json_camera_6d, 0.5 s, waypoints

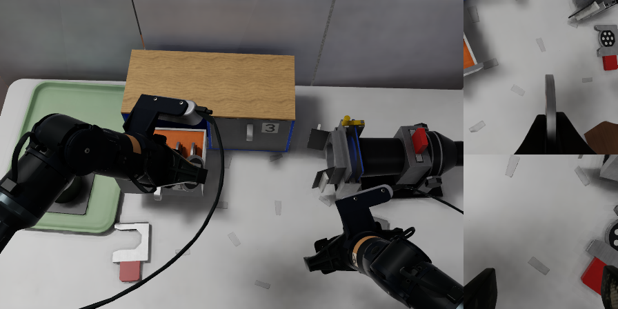R 186 152 808, -12 4 99, 95 -27 13, 65. L -69 26 709, 51 18 84, 82 17 -54, 5. Camera 956, 0 -45 -90
{"right": {"position": [0.186, 0.152, 0.808], "rotation": [-0.271, -0.963, 0.005, 0.955, -0.268, 0.131], "gripper": 0.065}, "left": {"position": [-0.069, 0.026, 0.709], "rotation": [0.239, -0.969, 0.059, 0.823, 0.171, -0.541], "gripper": 0.005}}

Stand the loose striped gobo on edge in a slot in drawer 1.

{"right": {"position": [0.261, 0.207, 0.916], "rotation": [0.275, -0.916, 0.293, 0.961, 0.249, -0.125], "gripper": 0.059}, "left": {"position": [-0.127, -0.023, 0.846], "rotation": [0.074, -0.988, 0.137, 0.993, 0.060, -0.104], "gripper": 0.000}}
